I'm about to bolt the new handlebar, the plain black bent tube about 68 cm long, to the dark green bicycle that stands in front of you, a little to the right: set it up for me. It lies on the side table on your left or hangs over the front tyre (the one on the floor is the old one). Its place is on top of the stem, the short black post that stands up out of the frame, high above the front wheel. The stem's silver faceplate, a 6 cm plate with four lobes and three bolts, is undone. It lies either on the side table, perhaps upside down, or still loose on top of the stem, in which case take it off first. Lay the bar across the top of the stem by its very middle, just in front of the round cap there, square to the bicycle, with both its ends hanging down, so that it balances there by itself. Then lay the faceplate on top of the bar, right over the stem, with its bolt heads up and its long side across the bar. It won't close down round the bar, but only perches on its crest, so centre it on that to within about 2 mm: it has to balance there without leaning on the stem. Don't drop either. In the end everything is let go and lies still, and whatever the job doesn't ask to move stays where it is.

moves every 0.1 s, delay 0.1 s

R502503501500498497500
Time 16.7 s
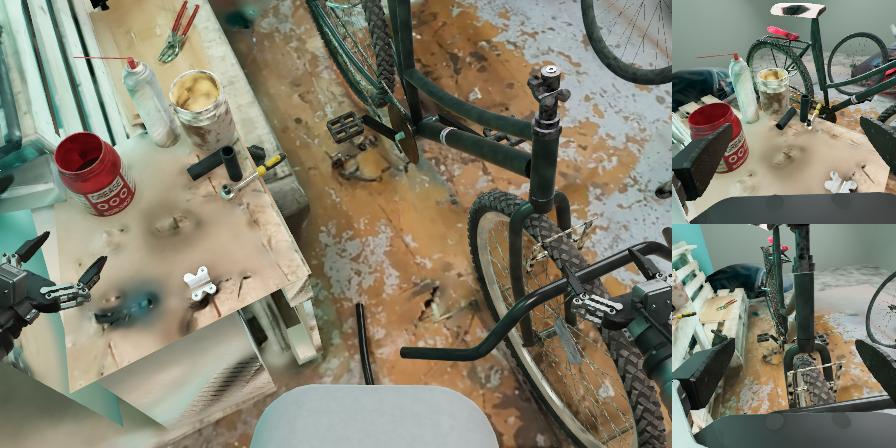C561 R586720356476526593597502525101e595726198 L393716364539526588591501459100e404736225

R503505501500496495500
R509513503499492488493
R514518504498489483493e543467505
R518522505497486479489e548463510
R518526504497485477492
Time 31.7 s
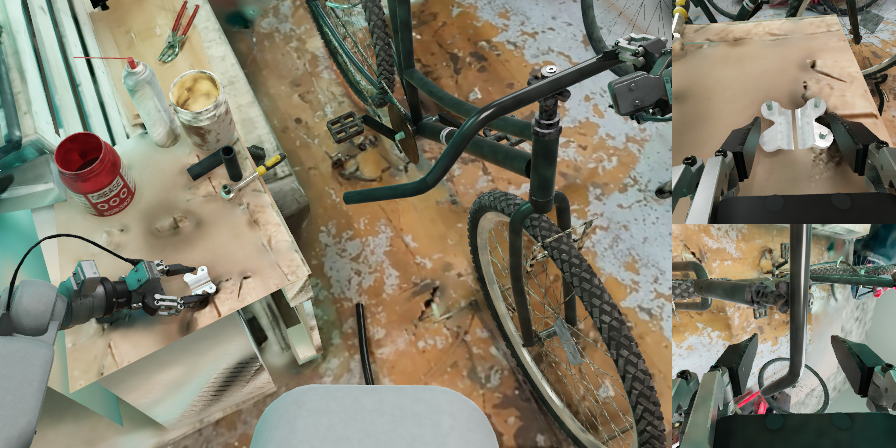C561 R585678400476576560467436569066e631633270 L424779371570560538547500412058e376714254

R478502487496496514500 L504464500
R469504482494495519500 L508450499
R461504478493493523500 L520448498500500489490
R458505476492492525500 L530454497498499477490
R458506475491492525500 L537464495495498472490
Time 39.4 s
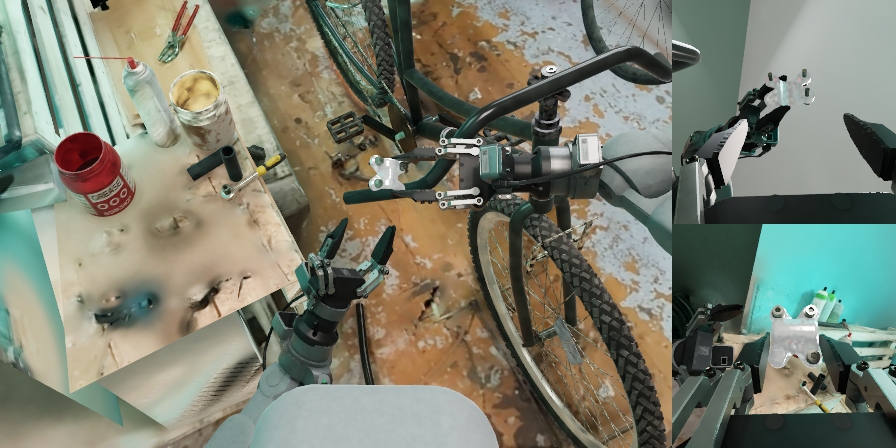C561 R511682367401511510506467594046e632655285 L505691353545432558426435481080e419747235

R530492518488516491490 L498508460497501504500
R537487521486519490490 L499506474497501502500
R538486522485520489490 L499504483
R539487523485521488490 L499502492
R539487523485521488490 L500501497
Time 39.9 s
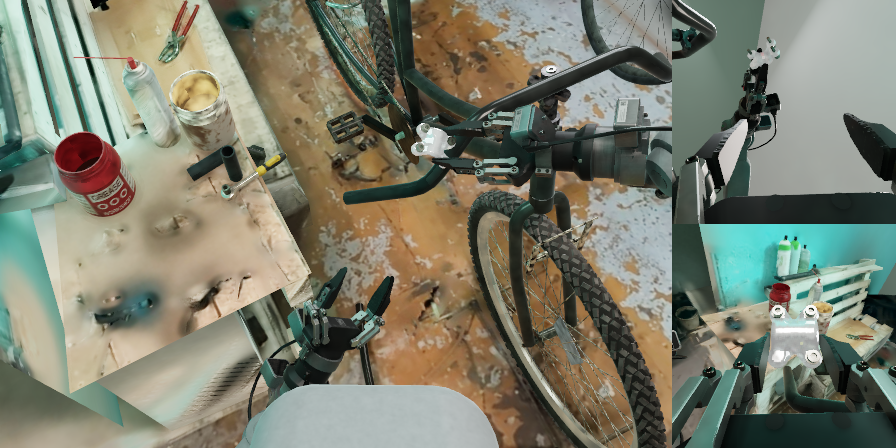C561 R531679380415538536535490593046e636652273 L505694338549436559429431486080e411739221

R540489525486522490490
R543489529488523490490
R545492532489525491490
R546492535491526492490
R546496534491526493490
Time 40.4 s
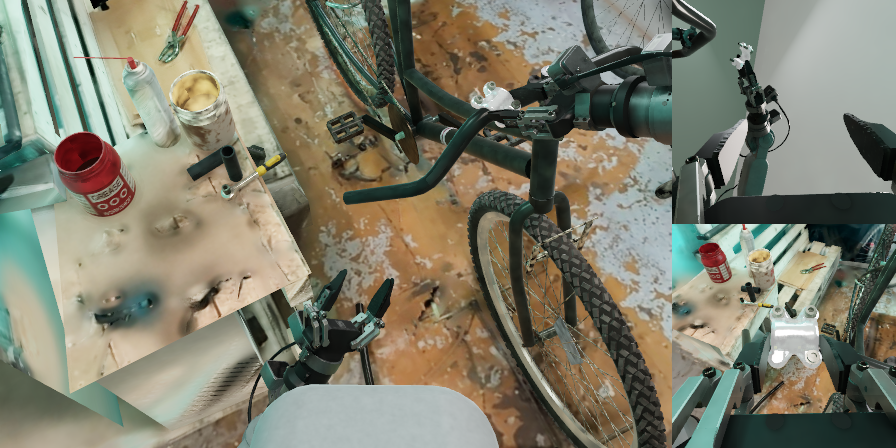C561 R550677393440559554568502574046e635644271 L505694338549436559429431486080e410739221

R549501534490527491490
R549505532493522492490e467442507
R545509530495515493490
R537520525497508497490
R527527522499503499490
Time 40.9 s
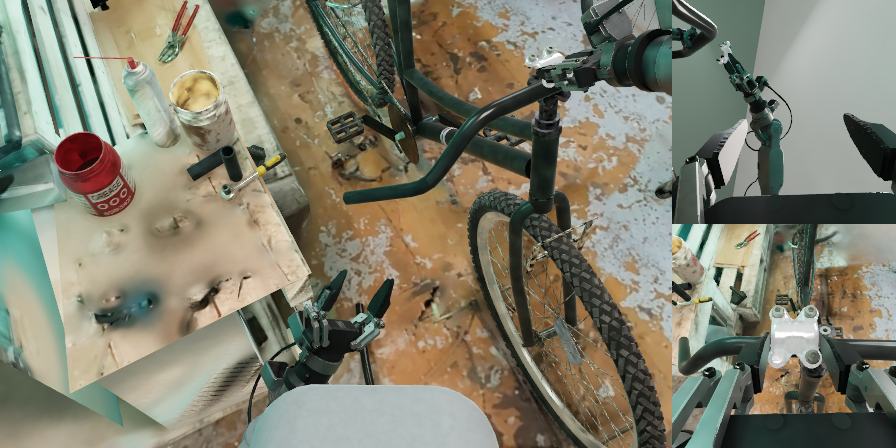C561 R570679409468572562589500546046e623620274 L505694338549437559429431486080e410739221

R515526511e489490509
R507518503e487484504
R502506499
R501502499
hold
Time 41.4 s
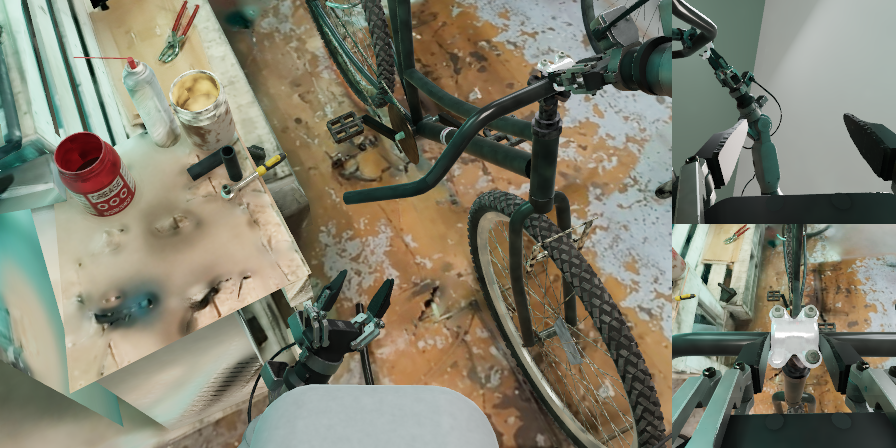C561 R576687413470572562590500544046e619617278 L505694338549437559429431486080e410739221

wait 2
R499502500
R499503500
R499505499499500500490e487486503
R500507499e483482504
R503506499498500498490
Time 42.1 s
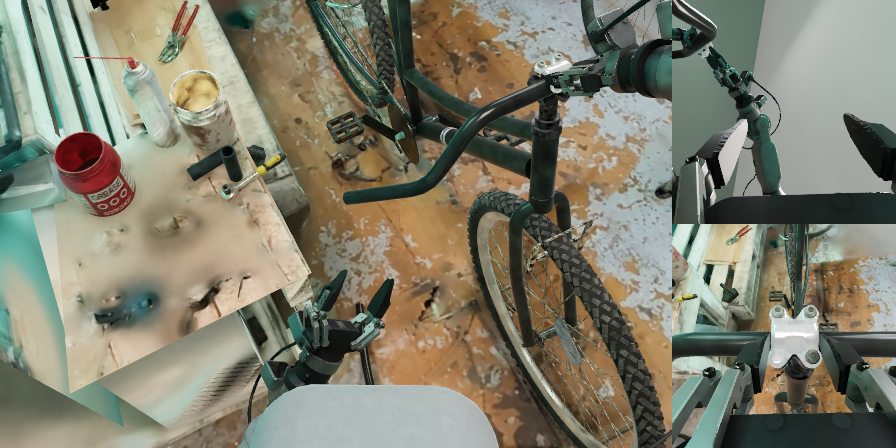C561 R575689413469573561590501545046e617615279 L505694338549437559429431486080e410739221

R503506500
R501503501
Re494495501
Re494494501
R502502499
